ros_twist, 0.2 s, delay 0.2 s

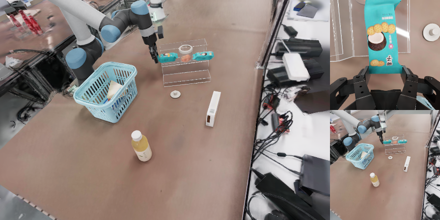R 407 200 159, 13 5 -99, 42 -91 0, 54. Camera 875 -595 759, -33 56 -76, 91 39 -11

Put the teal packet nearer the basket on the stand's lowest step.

twist: {linear: {x: 0.030, y: -0.046, z: -0.012}, angular: {x: 0.00, y: 0.00, z: 0.00}}
gripper: {position: 0.037}
